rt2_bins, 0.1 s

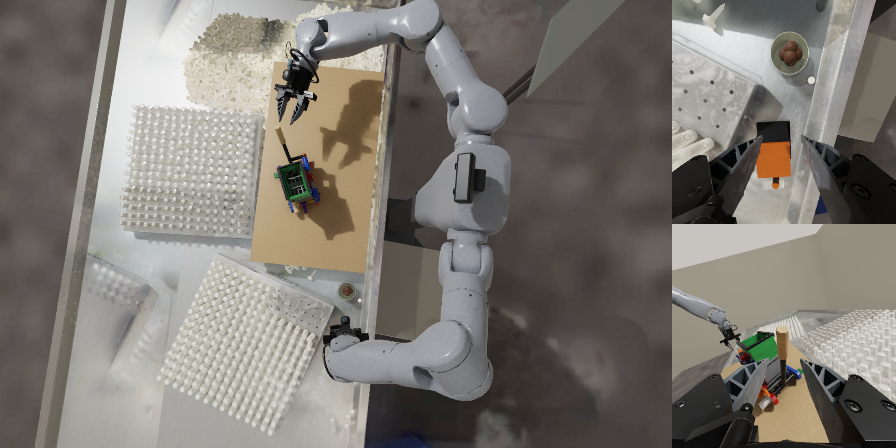R 524 -187 251, 26 95 -15, 90 -29 -33, 39. L 271 466 101, -1 -1 -100, -99 -16 1, 47. Camera 334 175 1167, 1 -7 -100, -99 -10 0

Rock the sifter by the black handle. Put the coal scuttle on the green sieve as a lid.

0 128 128 128 128 128 128 134 127 149 125 129 127 130 112
